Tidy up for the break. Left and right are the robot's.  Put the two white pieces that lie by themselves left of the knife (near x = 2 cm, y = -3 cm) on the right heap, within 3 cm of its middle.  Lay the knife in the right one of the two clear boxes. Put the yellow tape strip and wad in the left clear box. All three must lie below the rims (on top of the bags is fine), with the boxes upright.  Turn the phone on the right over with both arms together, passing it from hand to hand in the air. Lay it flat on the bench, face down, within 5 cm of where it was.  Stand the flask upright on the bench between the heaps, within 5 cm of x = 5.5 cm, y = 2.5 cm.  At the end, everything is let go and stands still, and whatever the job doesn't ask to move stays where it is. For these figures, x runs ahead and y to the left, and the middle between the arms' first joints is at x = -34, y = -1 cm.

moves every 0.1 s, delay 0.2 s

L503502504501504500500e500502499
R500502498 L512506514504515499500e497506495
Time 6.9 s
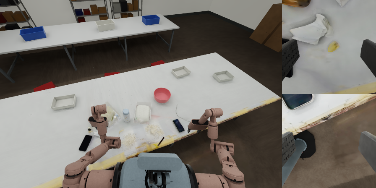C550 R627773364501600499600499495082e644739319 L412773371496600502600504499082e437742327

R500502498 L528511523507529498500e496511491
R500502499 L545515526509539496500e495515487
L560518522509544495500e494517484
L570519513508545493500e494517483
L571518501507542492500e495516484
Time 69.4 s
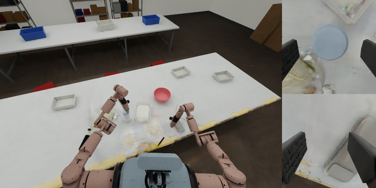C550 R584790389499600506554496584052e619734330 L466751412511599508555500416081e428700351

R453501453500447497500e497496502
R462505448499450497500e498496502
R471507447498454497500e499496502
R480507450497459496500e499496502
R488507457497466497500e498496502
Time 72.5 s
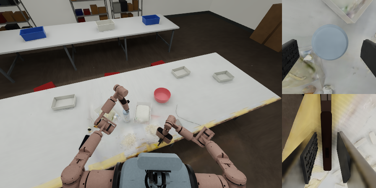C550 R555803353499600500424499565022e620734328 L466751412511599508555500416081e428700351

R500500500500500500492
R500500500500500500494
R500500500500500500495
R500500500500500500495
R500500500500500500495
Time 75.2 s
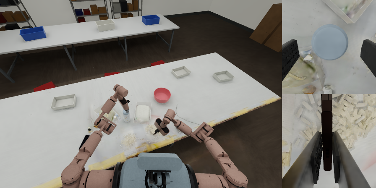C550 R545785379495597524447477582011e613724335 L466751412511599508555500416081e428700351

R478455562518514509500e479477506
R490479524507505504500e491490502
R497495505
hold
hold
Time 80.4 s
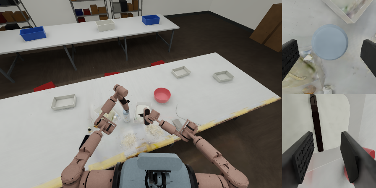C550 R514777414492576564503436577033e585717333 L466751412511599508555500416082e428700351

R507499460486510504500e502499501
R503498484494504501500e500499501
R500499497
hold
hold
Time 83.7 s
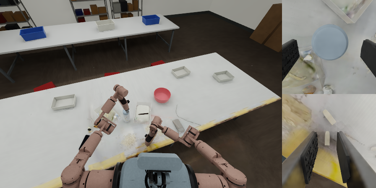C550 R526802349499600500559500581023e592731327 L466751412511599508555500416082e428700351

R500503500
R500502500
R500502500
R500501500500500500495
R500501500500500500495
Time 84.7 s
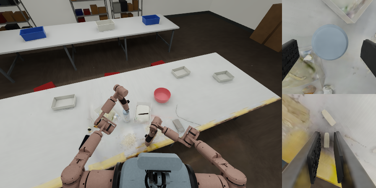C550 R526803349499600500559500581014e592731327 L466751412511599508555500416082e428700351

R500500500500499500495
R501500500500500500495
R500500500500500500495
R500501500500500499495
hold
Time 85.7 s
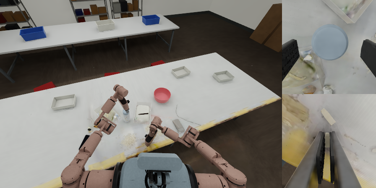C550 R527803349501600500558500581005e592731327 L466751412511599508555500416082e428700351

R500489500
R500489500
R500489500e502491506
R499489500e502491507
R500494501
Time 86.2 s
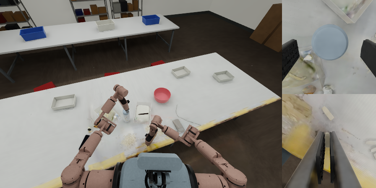C550 R527797349500600499559500581005e592729329 L466751412511599508555500416082e428700351

R500498501
hold
hold
R502502506501498501500e504499502
R506506523502493502500e512493508
R513509544504489503500e520486514
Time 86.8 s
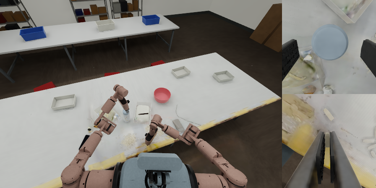C550 R527796349500600500558500581005e593726331 L466751412511599508555500416082e428700351

R521509561506487503500e526480517
R526505567507488503500e528478517
R525501562508491502500e525480514
R519499542506495502500e517486509
R509499518e508494504
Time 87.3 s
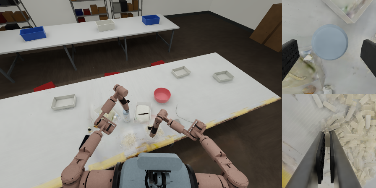C550 R536799377493599510537493593005e603719337 L466751412511599508555500416082e428700351

R503499504
hold
hold
hold
R500500500500500500514
R500500500500500500507
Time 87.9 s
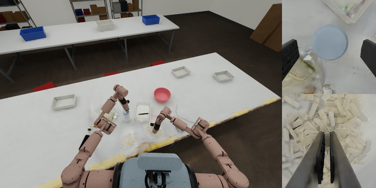C550 R539799382493599512537492593005e607716338 L466751412511599508555500416082e428700351

hold
hold
hold
hold
hold
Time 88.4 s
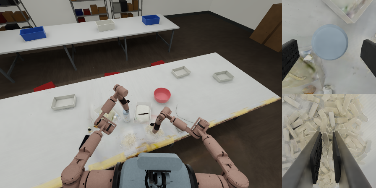C550 R539799382493599512537492593012e607716338 L466751412511599508555500416082e428700351

hold
hold
R500495500500500500521
R500489500500500500521
R500492501500500500508
R500497501
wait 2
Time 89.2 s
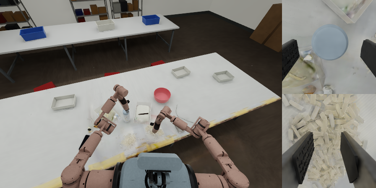C550 R539796382492599512536491593033e606715339 L466751412511599508555500416082e428700351

R488501482498492498500e487500498
R462500444494475494500e461501492
R445496415491463491500e441501486
R454494425493468493500e449500485
R477496464497486497500e476500492
R495499492
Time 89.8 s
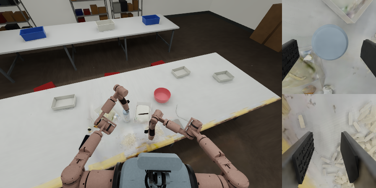C550 R524795360498600502500498600033e593715336 L466751412511599508555500416082e428700351

hold
hold
hold
R500505500500500500495
R501509501500500500495
R501512500500500500495
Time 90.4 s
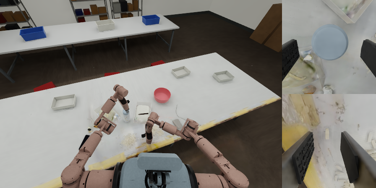C550 R520794354500600500493500600032e587715334 L466751412511599508555500416082e428700351

R500512500500500500495
R501511500500500500495
R500510500
R500508500
R500506500
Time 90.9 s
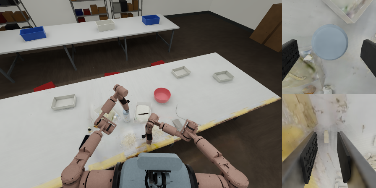C550 R521800354500600500493500600024e588717334 L466751412511599508555500416082e428700351

R500504500
R500503500
R500503500
R500503500
R500502500
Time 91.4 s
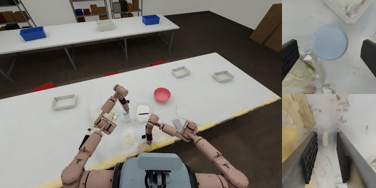C550 R521802354500600500493500600023e588718333 L466751412511599508555500416082e428700351

R500502500
R500501499500499500495
R500500499500499500495
R500500500500500500495
R500500500500500500495
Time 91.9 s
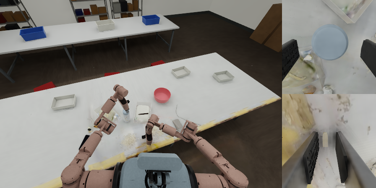C550 R521803354500600500493500600020e588719333 L466751412511599508555500416082e428700351

R500500500500500500495
R500500500500500500495
R500500500500500500495
R500500500500500500495
R499500500500500500495
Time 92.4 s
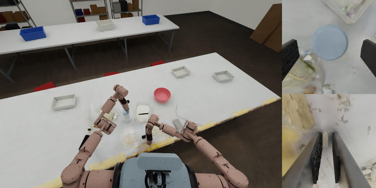C550 R521803354500600500493500600011e588719333 L466751412511599508555500416082e428700351

R500500500500500500495
R500500500500500500495
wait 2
R500496500500500500507
R500492500
R500490501
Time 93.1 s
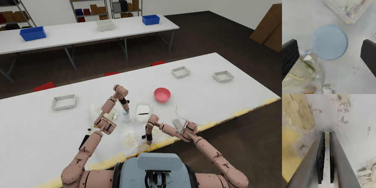C550 R521803354500600500493500600005e588719333 L466751412511599508555500416082e428700351

R500489501
R500489500
R500489500
R500489500
R500489501
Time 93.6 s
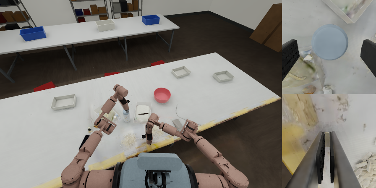C550 R521799354501600500493500600005e588717334 L466751412511599508555500416082e428700351

R500494501
hold
hold
hold
R503501510500502501500e503500501
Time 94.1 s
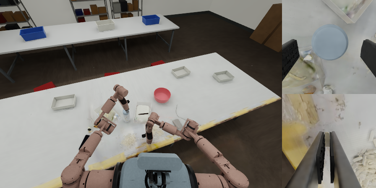C550 R521795354501600500493500600005e589715335 L466751412511599508555500416082e428700351

R513503535500508501500e507498503
R528505559501515501500e510495506
R542508569500518500500e513494507
R546509560499516499500e511494507
R534507537499511499500e508495505
R515502515500505500500e506498502
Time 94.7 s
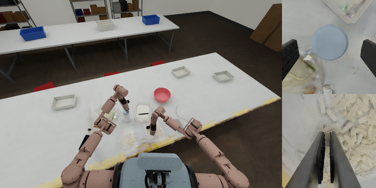C550 R534798377500600500512500599005e592714336 L466751412511599508555500416082e428700351

R504500503
hold
hold
hold
hold
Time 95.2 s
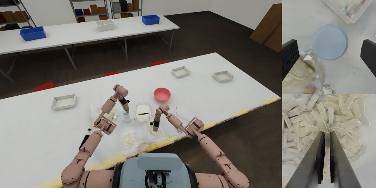C550 R541799383500600500519500598005e594713338 L466751412511599508555500416082e428700351

R500500500500500500514
R500500500500500500507
hold
hold
hold
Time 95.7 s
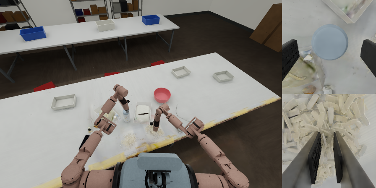C550 R541799383500600500519500598012e594713338 L466751412511599508555500416082e428700351

hold
hold
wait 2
R500495500500500500521
R500489500500500500521
R500492500500500500508
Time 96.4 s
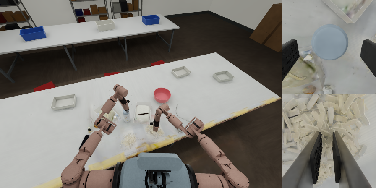C550 R541799383500600500519500598025e594712338 L466751412511599508555500416082e428700351

R500497501
hold
hold
R503498501e504501501
R512492504500501501500e516501504
R526483507500502502500e532500507
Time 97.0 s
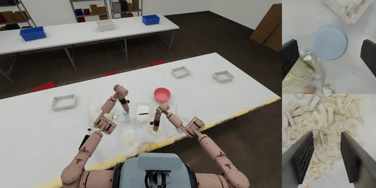C550 R541796383500600500519500598033e596712338 L466751412511599508555500416082e428700351

R540476508500502503500e547499509
R552471505e558497507
R561467500e564495504
R567466494e567493500
R569467487e568492495
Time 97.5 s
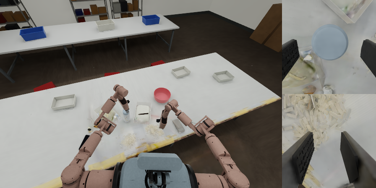C550 R558785384496600499521501598033e614711340 L466751412511599508555500416082e428700351

R566471482501499498500e563491491
R558476480500499497500e552490489
R546482482500499497500e539492490
R529489489e525495493
R512496496e511498497
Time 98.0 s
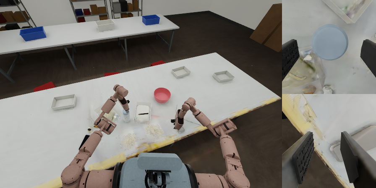C550 R588770375499600500519501598033e642707337 L466751412511599508555500416082e428700351

R503499499
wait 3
L499506500
L499511500
L500513500
L500514500
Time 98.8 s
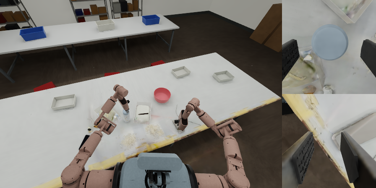C550 R593768373500600500519500598033e648706335 L467751412511599508555500416082e428701351

L500514500
L500514500
L499514500
L499514500
L499515499
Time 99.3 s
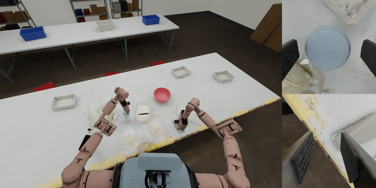C550 R593768373500600500519500598033e648706335 L467759412512599507555500416082e428706350

L500514500
L500514500e494505499
L500514500e493505499
L499515499
L500514499
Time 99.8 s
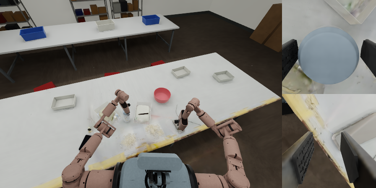C550 R593768373500600500519500598033e648706335 L467765412512599508554500416082e427709349

L499514500
L499513500
L500509500
L500504500500500500494
L500501500500500500494
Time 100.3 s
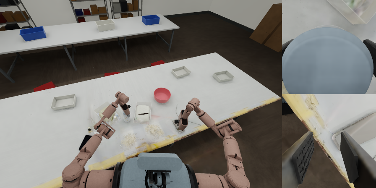C550 R593768373500600500519500598033e648706335 L468771412512599508554500416082e426712348

L500500500500500500487
L499500500500500500487
L499500500500500500487
L500500500500500500487
L500500500500500500487
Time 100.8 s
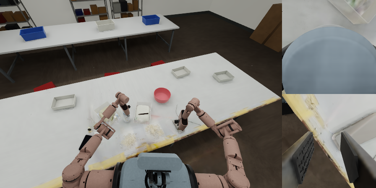C550 R593768373500600500519500598033e648706335 L467772412512599508554500416070e426712348

L500500500500500500494
L500500500500500500494
L500495500500500500494
L500490500500500500504
L500487500
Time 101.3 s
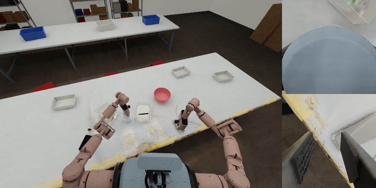C550 R593768373500600500519500598033e648706335 L467772412512599508555500416069e426712348

L500486500
L501486501
L500486501
L500486501
L501486501
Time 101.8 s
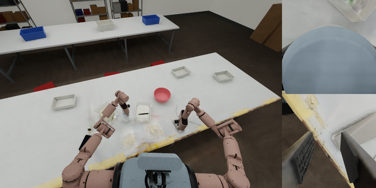C550 R593768373500600500519500598033e648706335 L466767412511599507554500416069e426710349

L501491501
L500496500e496495502
Le496497501
hold
hold
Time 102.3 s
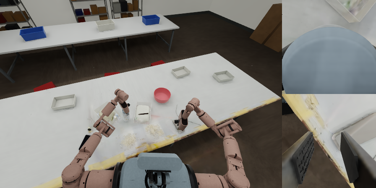C550 R593768373500600500519500598033e648706335 L467763411511599507554500416070e426706350

hold
L517480492500507500500e507489503
L544444474500521500500e520469507
L547435468501525501500e523464507
L527463482501514500500e513479503
L509490495501504500500
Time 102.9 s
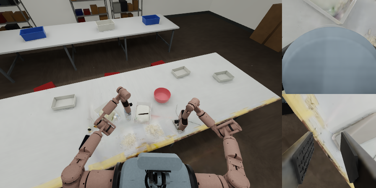C550 R593768373500600500519500598033e648706335 L476750405512599504539499408070e428701351

hold
hold
hold
L511508492500506501500e504505499
L536527469500522502500e513520495
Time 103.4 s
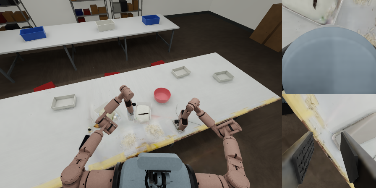C550 R593768373500600500519500598033e648706335 L481744402512599505531501405070e432698351

L563546438500540502500e522538490
L576555410498550500500e528547484
L568549403497548498500e527543482
L545532427497533498500e519530486
L518514466498514499500e509513493
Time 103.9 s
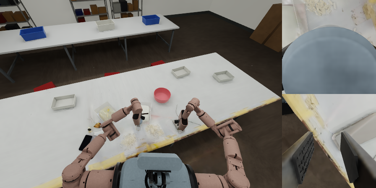C550 R593768373500600500519500598033e648706335 L504761375511599498474501403070e439709348

L504502493
hold
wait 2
L500506500500500500490
L500511500
L500511500
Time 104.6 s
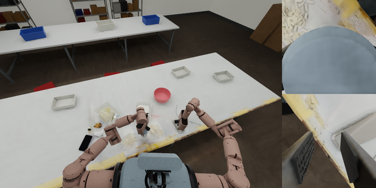C550 R593768373500600500519500598033e648706335 L512767361512599493454500411070e444716344

L500508499
L500506499
L500505500
L500504500
L500504500
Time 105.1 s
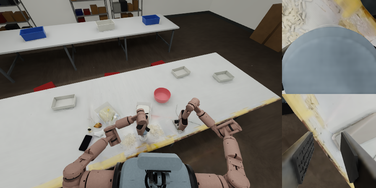C550 R593768373500600500519500598033e648706335 L512771361512599493454499411069e443718343

L500504500
L500503500e503506496
L500502500500500500514e503506496
L500501500500499500514
L500501500500499500507
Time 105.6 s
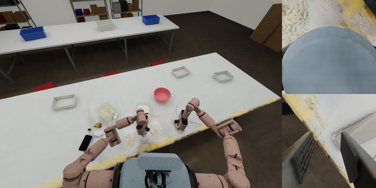C550 R593768373500600500519500598033e648706335 L512772362512599494454500411072e443719343

L500500499
hold
hold
L500496500
L500491500
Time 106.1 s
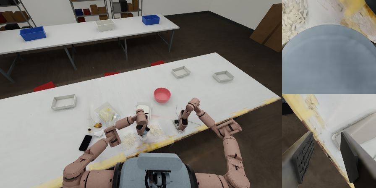C550 R593768373500600500519500598033e648706335 L512772362512599494455500411082e444720342

L500487500
L500486500
L500487500
L500487500
L500487500
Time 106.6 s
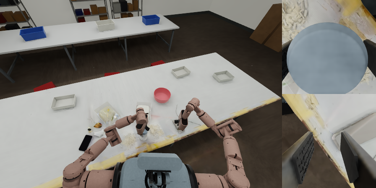C550 R593768373500600500519500598033e648706335 L511768361512599494455500411082e444718343

L501487500
L501487500
L500486500e499487505
L500486501e498486506
L500486501
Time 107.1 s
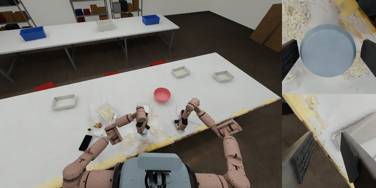C550 R593768373500600500519500598033e648706335 L511761361512599494455500411082e445714344

L500487500
L500487500
L500492500
L500497500
hold
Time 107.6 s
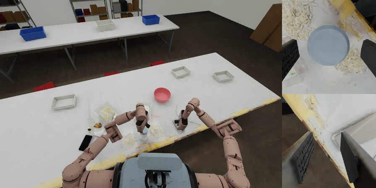C550 R593768373500600500519500598033e648706335 L511755361512599494455500411082e445709346

hold
L481492506e487498504
L436472518498500500500e457492510
L401454525499500500500e434485513
L414459520502499500500e442485508
L458480510e472492503
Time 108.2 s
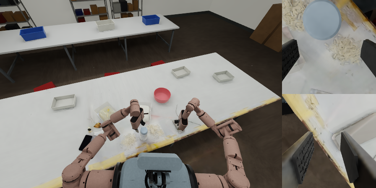C550 R593768373500600500519500598033e648706335 L496747365512599492454498411082e437707348

L490495503
hold
hold
hold
hold
